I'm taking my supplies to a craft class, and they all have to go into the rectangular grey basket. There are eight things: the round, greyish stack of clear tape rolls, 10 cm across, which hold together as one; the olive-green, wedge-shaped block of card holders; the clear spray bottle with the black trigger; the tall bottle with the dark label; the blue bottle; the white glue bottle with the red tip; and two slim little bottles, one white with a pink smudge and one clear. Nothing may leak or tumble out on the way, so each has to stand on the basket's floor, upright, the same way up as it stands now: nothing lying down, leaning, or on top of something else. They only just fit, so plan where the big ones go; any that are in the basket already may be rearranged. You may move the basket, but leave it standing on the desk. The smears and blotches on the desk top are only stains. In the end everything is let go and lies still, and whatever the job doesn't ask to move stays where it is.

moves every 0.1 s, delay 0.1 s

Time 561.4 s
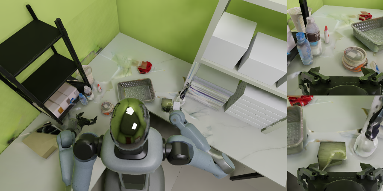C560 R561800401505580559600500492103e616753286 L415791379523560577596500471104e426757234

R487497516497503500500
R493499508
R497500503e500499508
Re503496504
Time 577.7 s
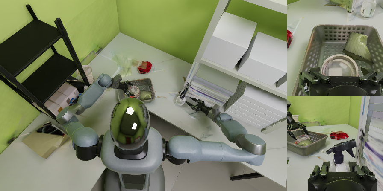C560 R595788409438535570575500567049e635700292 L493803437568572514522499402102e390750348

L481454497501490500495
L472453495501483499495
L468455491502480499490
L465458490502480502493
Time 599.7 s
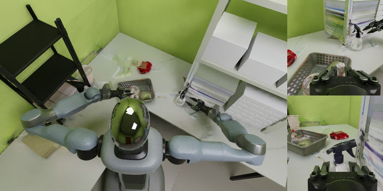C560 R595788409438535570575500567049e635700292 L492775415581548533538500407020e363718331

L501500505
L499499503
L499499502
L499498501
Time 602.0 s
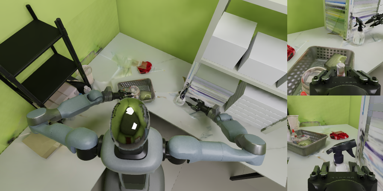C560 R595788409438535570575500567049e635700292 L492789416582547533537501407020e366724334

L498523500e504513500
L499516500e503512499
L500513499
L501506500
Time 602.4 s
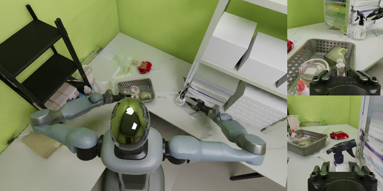C560 R595788409438535570575500567049e635700292 L492796416581548533537500407020e367727334

L500503500
hold
hold
L500501499500500500517
L500502499500500500517
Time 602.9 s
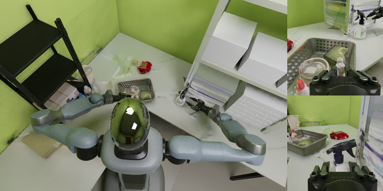C560 R595788409438535570575500567049e635700292 L492797416582548533537500407021e368727334

L500492499500500500515
L500482499500500500506
L498470500
L497466499500499500500
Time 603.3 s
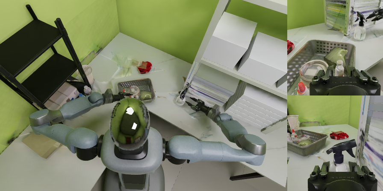C560 R595788409438535570575500567049e635700292 L491791416581548533538500407036e366725332

L485473498500495500500
L475481497500492500500
L459488495500488500500
L450488494500485500500
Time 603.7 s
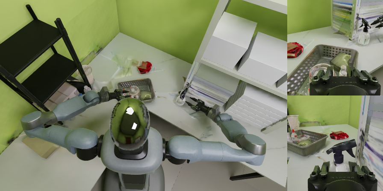C560 R595788409438535570575500567049e635700292 L481782417577548543548501412036e361717323

L443489493499483500506e486470452
L445487493500483499506e490467455
L444489492500482500507
L443491492500481500500
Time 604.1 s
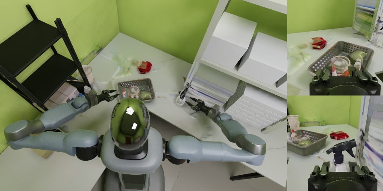C560 R595788409438535570575500567049e635700292 L456777417563547561570501428042e357704306

L443492492500481499505
L442494492500481499500
L441495494500481499505
L441496494500480499500e507466483
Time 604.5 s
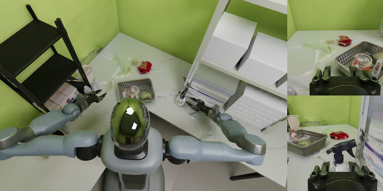C560 R595788409438535570575500567049e635700292 L431773416544546577587500450047e357690294

L442497495501480500500e507469489
L446498494501482500500
L455499495501484499500
L460500496500486500500
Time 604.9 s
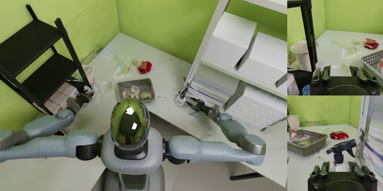C560 R595788409438535570575500567049e635700292 L409771415522544587597500476049e359681289

L473501497500491500505
L480500498501493500505
L489501499500496500500
L496501499
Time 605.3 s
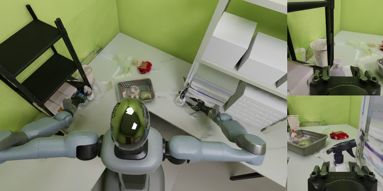C560 R595788409438535570575500567049e635700292 L400771415513543589599500486054e359679288

hold
hold
hold
L500503506
L501506512
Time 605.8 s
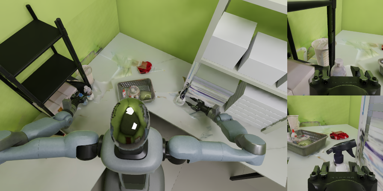C560 R595788409438535570575500567049e635700292 L400771415513544589599500486054e359680289

L501508518
L500509521
L499509522
L499509521
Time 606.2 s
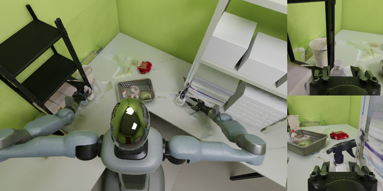C560 R595788409438535570575500567049e635700292 L402775423513544589599500485054e357686293

L499507517
L499506513
L498503507500500500460
L499501503500500500460
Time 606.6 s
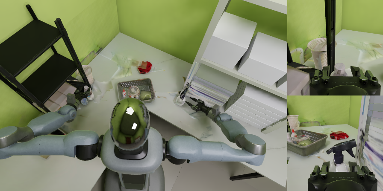C560 R595788409438535570575500567049e635700292 L402777428513544589599500486044e356691296

L499500501500500500460
L499501500500500500474
L500501500500500500474
L500501500500500500474
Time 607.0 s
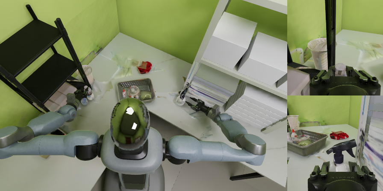C560 R595788409438535570575500567049e635700292 L402777428513544589599500485027e356691296

L503492500
L506483500500501500490
L522473501501506500490
L536469501502509500490
L549470500501512500490
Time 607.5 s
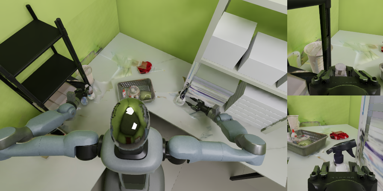C560 R595788409438535570575500567049e635700292 L409769428519544588598500479027e357690295

L556473500501514500490
L558474499501513499490
L560477497501512499490
L561479495501510499490
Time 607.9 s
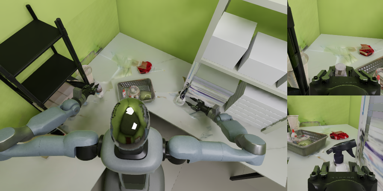C560 R595788409438535570575500567049e635700292 L431761426534545583593500462027e356693296

L561481493501509500490
L562483490501507500490
L561484489502505499490
L561488487501504499490
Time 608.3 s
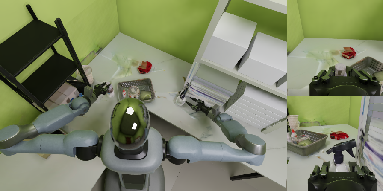C560 R595788409438535570575500567049e635700292 L454755422541544580589501454027e356703304

L558491487
L550494492e511553534
L542498498e515554531
L525503505
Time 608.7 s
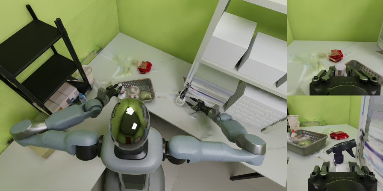C560 R595788409438535570575500567049e635700292 L474754418542544579588501453027e359718317

L515503509
L504502508
L501500503
hold
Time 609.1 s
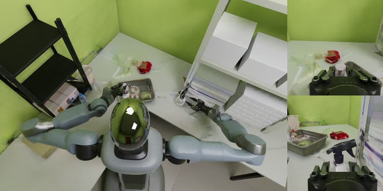C560 R595788409438535570575500567049e635700292 L477755420543544579588500452027e363727322

hold
L500507501
L500515501501499499490
L501526500
L502532500
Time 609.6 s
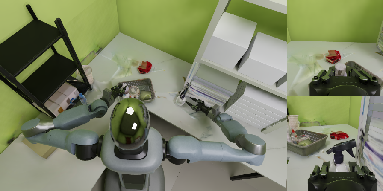C560 R595788409438535570575500567049e635700292 L477759420542543580588500453027e363728321

L501534500
L500533500
L500526500
L500521500
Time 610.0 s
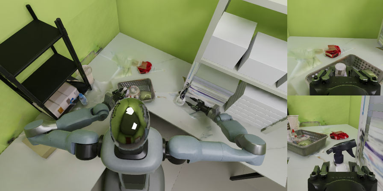C560 R595788409438535570575500567049e635700292 L477772420542543580588500453027e364732320

L501514501e503510496
L501512500e503509496
L500505500
L500501501
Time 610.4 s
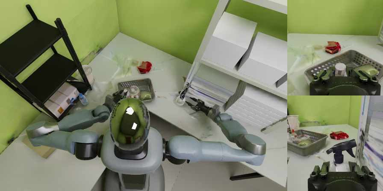C560 R595788409438535570575500567049e635700292 L477776420542543580588500453027e365734319

hold
hold
L501500501500500500518
L501500501500500500518
L498492495500500500515
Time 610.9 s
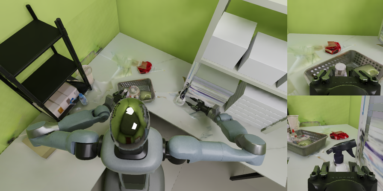C560 R595788409438535570575500567049e635700292 L478776421543543580588500453039e364733319

L495483490500500500505
L491476486
L489474485499499501500
L481482490497496502500
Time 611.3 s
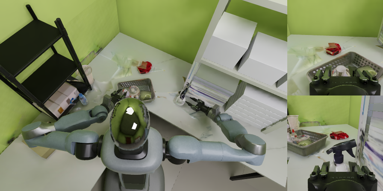C560 R595788409438535570575500567049e635700292 L473769416541544580589500454043e362727316

L475491495496493502500
L458500499492488503500
L448503500490485504500
L441501500490483504505
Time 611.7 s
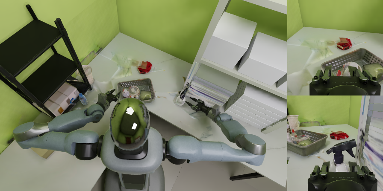C560 R595788409438535570575500567049e635700292 L457768416526554580595500469043e358718312

L440503497488483503505
L438503496489482502505e496477485
L437503496490481502500e497478486
L437507491489481501500
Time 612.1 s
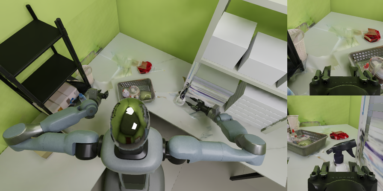C560 R595788409438535570575500567049e635700292 L433770415504568573600499495049e356707306

L436504491489480500500
L438504490490480499500
L440504489492481499500
L449504489493484499505
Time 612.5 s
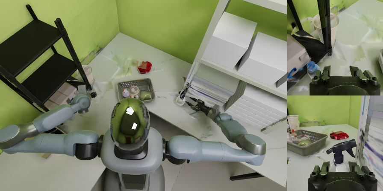C560 R595788409438535570575500567049e635700292 L408773410487578561598499522049e356697301

L457503490494486499505
L470502493497490499500e502480494
L478501495498493499500e502482495
L489502495498497500500
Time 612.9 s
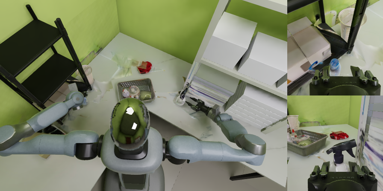C560 R595788409438535570575500567049e635700292 L395774408480582553593500536053e356690298

L495501498
hold
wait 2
L498506503
L497512507
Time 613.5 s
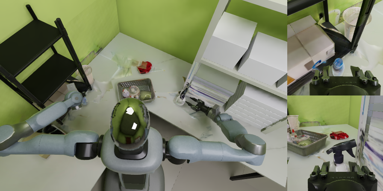C560 R595788409438535570575500567049e635700292 L394774408479582553593500537053e356690298

L495518509
L493520510
L493521510
L493521510
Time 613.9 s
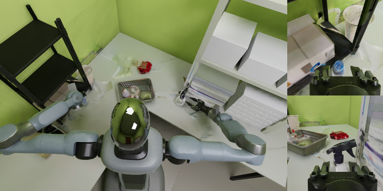C560 R595788409438535570575500567049e635700292 L392781412479582553593500537053e356696301

L495517508
L495513506
L498508503499500499460
L499504500499500499460
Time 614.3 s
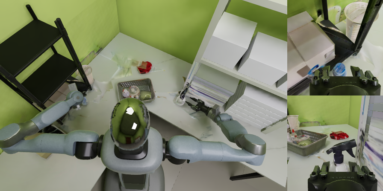C560 R595788409438535570575500567049e635700292 L390786415479582553593500537044e356700303

L500502499500500500460
L500501499500500500475
L500501499500500500475
L500501499499500500475
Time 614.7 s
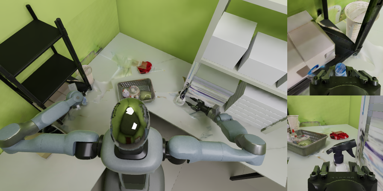C560 R595788409438535570575500567049e635700292 L390786415479582553593500537026e356701303

L503493501
L507485503500501500490
L520476512501506499490
L531473516500509499490
L542474523501512499490
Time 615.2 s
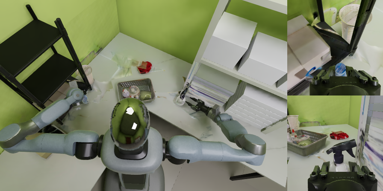C560 R595788409438535570575500567049e635700292 L396779418482583553595500531026e357707307

L548477526501513500490
L550479527501513500490
L550479528501513499490
L550480526501512499490
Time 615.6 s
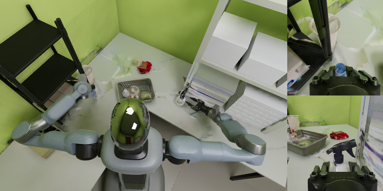C560 R595788409438535570575500567049e635700292 L417771427493583556599501512026e361722319

L550483525501511499490e518517545
L552484524501511499490e517502546
L551485523500510500490
L553487522500508500490
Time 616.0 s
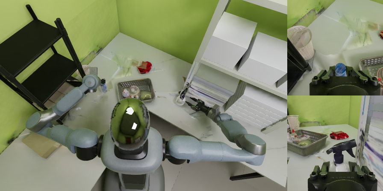C560 R595788409438535570575500567049e635700292 L438765436502583556600499497026e370729337

L553489521500507500490
L552493518500506500490e526494542
L548495516500505501490e525490539
L540498514500503501490
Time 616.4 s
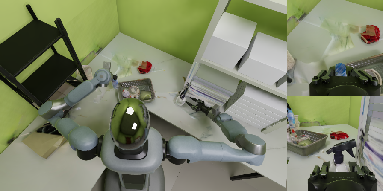C560 R595788409438535570575500567049e635700292 L460762442507583556599500488026e380728353

L534501513500502500490
L521504511e510489516
L512505509e503483510
L502502506
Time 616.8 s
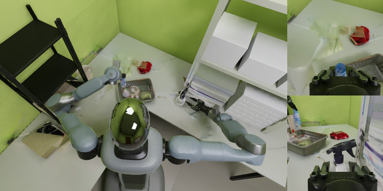C560 R595788409438535570575500567049e635700292 L470764446508583556599500486026e387726361

L500500503
hold
hold
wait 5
L501508500
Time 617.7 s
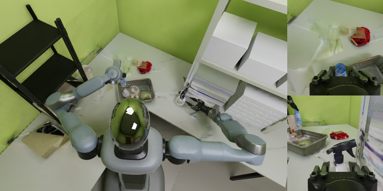C560 R595788409438535570575500567049e635700292 L470764447508583556599500486026e387724362

L501516500
L500527499e494497496
L500532499e493494496
L496532500
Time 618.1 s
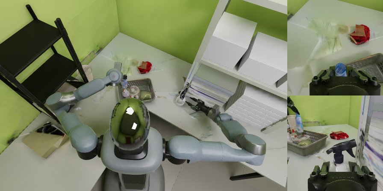C560 R595788409438535570575500567049e635700292 L471772447508582556599499486026e386725361

L498531500
L498527499
L498521499e496492500
L499515500e496486502
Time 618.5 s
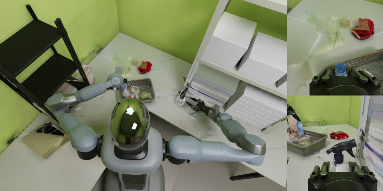C560 R595788409438535570575500567049e635700292 L471783446509583556599499486026e385725360

L497510501
L497505501
L498502500
hold
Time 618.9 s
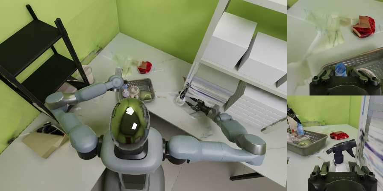C560 R595788409438535570575500567049e635700292 L471785447508582556599500486026e385723360

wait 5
L500501499500500500519
L500501499500500500519
L499492494500501500516
L499483489500501500505e493482498
L500469484e491475498
